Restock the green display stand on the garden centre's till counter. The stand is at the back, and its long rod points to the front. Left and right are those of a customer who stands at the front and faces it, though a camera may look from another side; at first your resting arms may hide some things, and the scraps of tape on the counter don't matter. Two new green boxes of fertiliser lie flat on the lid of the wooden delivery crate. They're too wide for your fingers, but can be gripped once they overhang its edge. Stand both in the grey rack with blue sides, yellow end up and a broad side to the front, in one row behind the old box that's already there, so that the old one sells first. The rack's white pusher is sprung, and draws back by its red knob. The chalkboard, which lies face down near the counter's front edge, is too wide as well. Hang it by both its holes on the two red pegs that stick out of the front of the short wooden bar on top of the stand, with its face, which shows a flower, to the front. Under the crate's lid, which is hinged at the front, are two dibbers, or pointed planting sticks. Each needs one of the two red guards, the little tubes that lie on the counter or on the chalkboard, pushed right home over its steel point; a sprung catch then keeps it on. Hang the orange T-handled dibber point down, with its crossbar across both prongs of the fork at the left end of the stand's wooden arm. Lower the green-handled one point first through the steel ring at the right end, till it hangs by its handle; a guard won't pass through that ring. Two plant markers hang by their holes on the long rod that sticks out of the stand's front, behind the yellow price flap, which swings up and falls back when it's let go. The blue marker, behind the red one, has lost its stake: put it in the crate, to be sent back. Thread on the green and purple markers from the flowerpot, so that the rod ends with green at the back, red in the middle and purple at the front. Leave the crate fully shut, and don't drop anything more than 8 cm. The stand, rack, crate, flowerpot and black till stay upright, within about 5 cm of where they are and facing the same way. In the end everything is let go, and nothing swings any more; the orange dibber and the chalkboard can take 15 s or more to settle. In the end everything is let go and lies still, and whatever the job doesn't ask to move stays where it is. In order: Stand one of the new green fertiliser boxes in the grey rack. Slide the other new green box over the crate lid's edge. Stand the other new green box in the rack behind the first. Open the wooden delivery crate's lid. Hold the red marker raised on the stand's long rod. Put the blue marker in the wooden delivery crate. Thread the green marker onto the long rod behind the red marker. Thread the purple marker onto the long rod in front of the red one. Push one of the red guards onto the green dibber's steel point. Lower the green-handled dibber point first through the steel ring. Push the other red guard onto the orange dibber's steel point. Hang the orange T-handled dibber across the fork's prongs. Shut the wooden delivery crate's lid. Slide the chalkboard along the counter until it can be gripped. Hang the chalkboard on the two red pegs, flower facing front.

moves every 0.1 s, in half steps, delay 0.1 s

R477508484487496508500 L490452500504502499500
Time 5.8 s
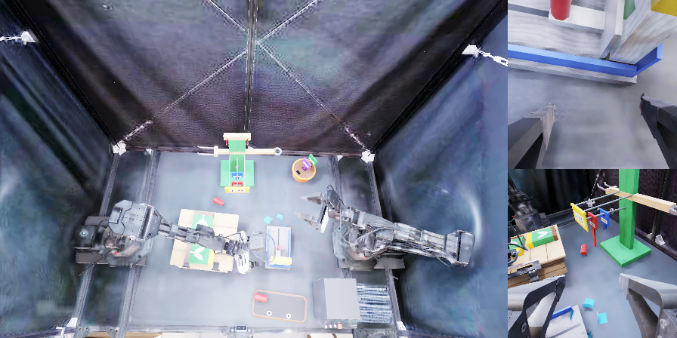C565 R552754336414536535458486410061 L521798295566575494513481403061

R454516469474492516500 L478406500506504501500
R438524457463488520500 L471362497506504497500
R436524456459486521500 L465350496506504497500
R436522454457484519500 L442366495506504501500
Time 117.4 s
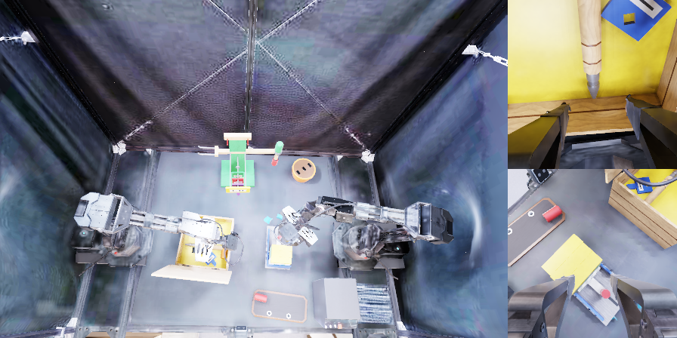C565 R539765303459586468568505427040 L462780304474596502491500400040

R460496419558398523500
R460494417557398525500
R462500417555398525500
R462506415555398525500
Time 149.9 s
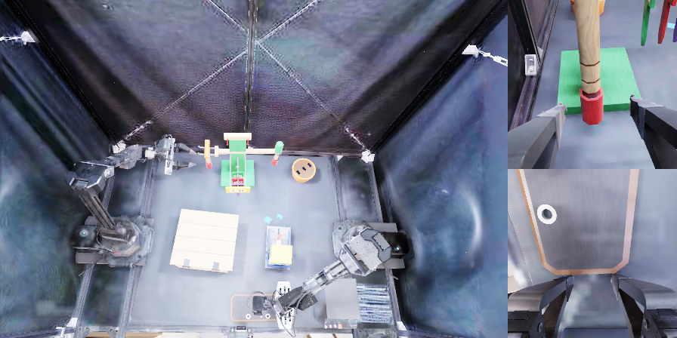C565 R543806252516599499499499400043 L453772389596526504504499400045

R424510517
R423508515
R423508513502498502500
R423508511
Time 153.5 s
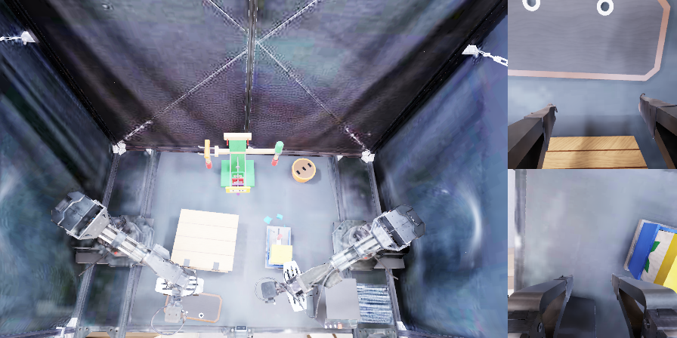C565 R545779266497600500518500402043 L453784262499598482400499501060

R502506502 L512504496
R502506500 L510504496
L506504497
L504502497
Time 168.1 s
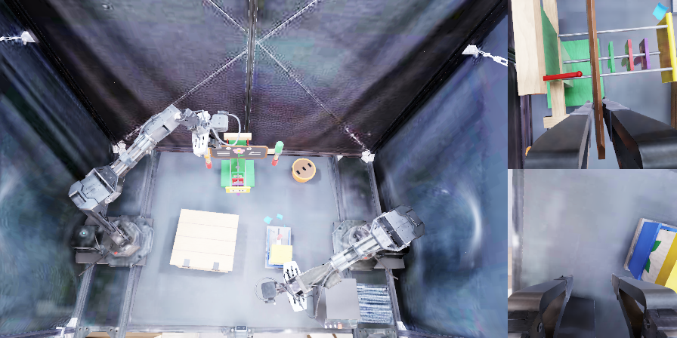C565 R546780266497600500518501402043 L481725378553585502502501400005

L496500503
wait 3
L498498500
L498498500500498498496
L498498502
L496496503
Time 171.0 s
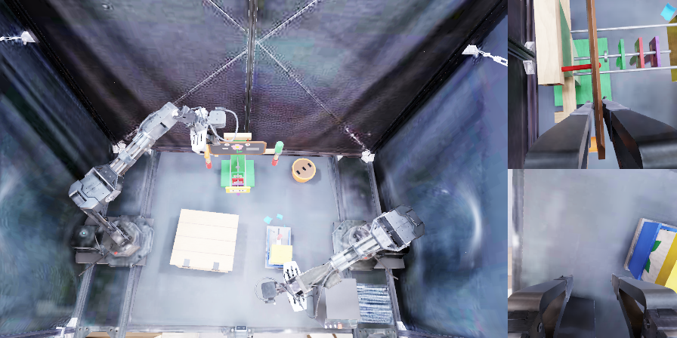C565 R546780266497600500518501402043 L480725382554584503504501400005

L503500504
hold
hold
hold
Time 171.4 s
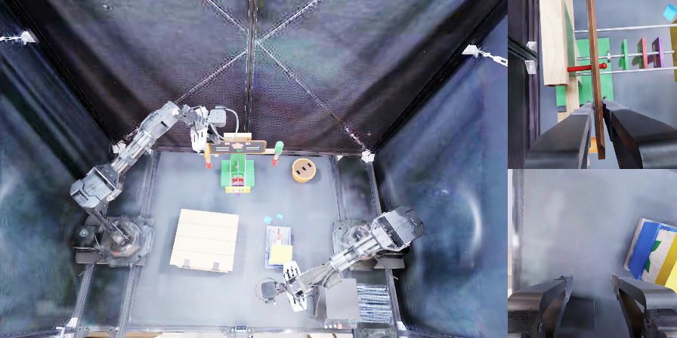C565 R546780266497600500518501402043 L480725383554584503504501400005

L501504508
L501506516
L501508520498500502496
L499506520
L500506510
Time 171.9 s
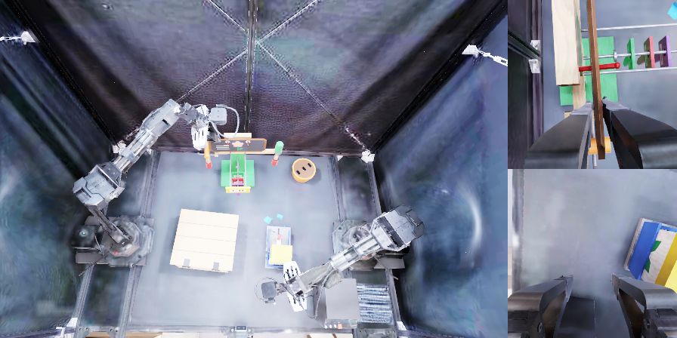C565 R546780266497600500518501402043 L480726386553585503505501400005

L501504506
L500502502500502498514
L502502500500502498505
L500500500500500498509
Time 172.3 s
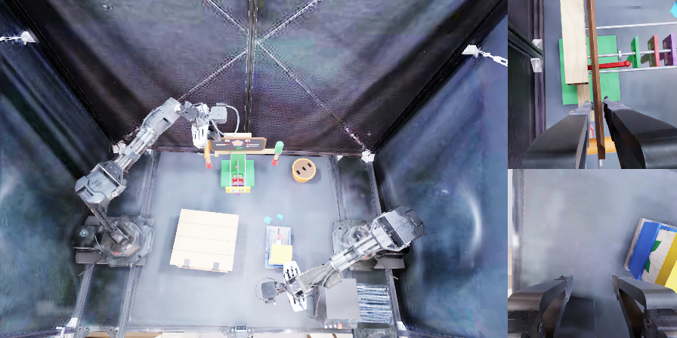C565 R546780266497600500518501402043 L480727387553585503504501400010

hold
L489486496498500500505
L477470494
L461452482500500500506
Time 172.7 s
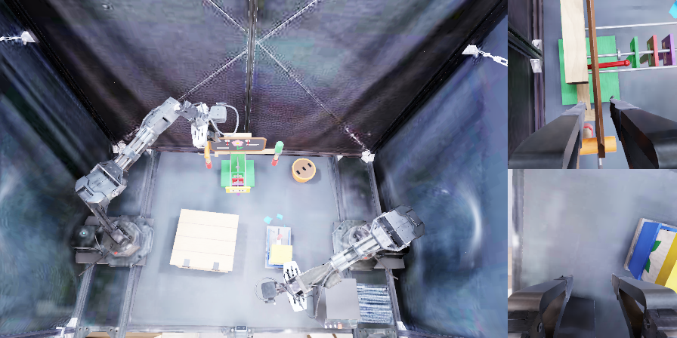C565 R546780266497600500518501402043 L479726387553585502504500400016

L451440472502500500505
L440430455502500498511
L434428446504500497509
L453452461502498498505
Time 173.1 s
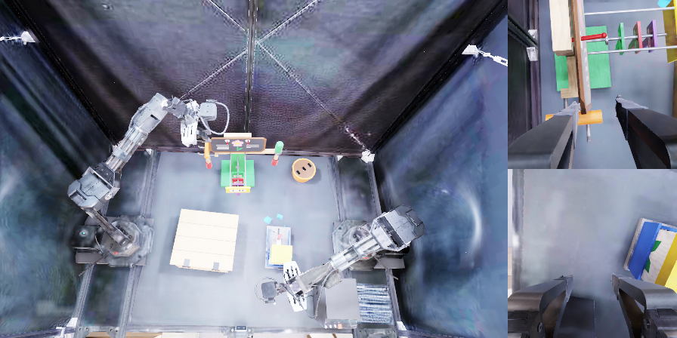C565 R546780266497600500518501402043 L470716382553585502503501400029

L478478477
L492498491
L497500492
L497500494
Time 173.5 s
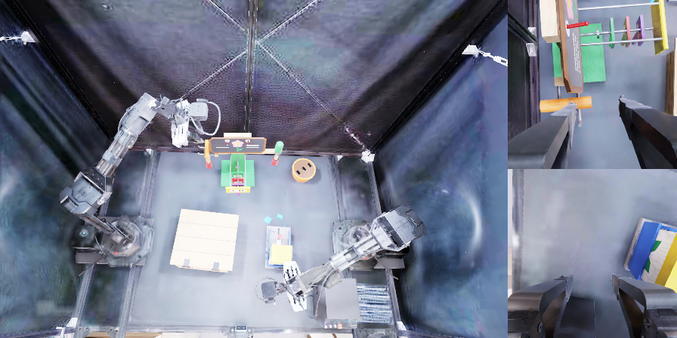C565 R546780266497600500518501402043 L467713380554584503503501400029

L497500494
L497498494
L497500496
hold
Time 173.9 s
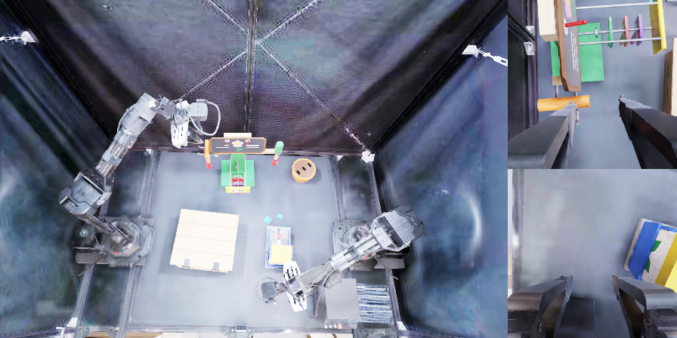C565 R546780266497600500518501402043 L467713379553584503504500400029

hold
hold
hold
hold
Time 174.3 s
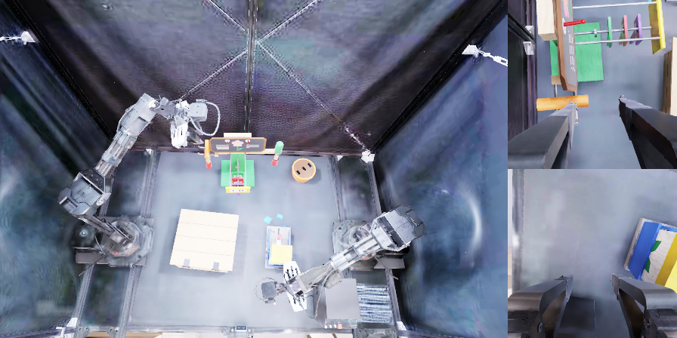C565 R546780266497600500518501402043 L467713379553584502504500400029

hold
hold
hold
hold
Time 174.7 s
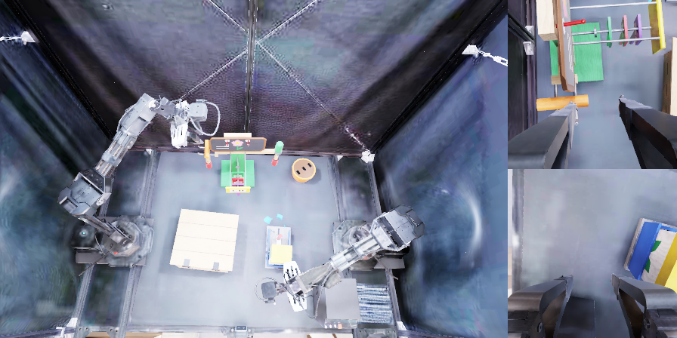C565 R546780266497600500518501402043 L467713379553584502504500400029

hold
hold
hold
hold
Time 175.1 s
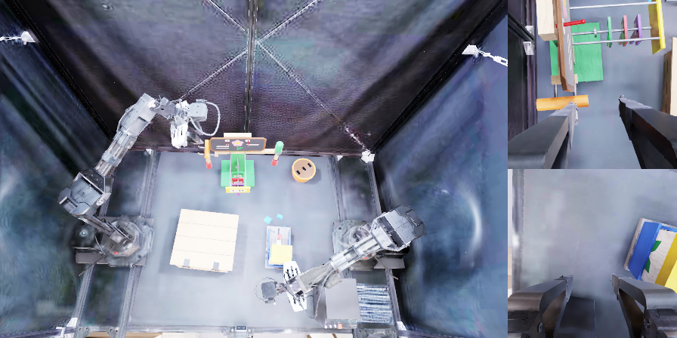C565 R546780266497600500518501402043 L467713379554584502504500400029

hold
hold
hold
hold
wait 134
done
